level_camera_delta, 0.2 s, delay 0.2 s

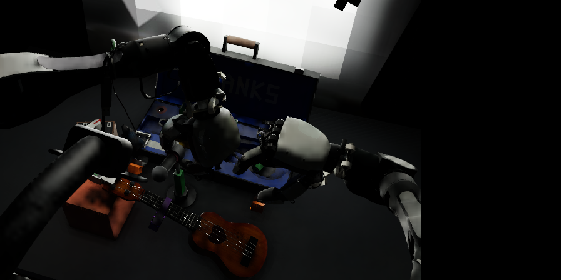R 75 766 535, -75 43 -50, -65 -60 47, 48, tips -48 -108 67, -47 -34 73, -30 -74 2, -42 -74 -12, -52 -71 -29. L -66 783 611, -65 75 12, 63 63 -45, 29, tips 11 -96 77, 11 -41 79, 18 -73 14, 36 -72 6, 55 -70 -2. Camera 938, 0 77 64, 100 0 0

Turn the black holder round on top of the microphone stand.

R500500500500500500497t500499500i500501500 L501500499500500500519t500500500i500500500
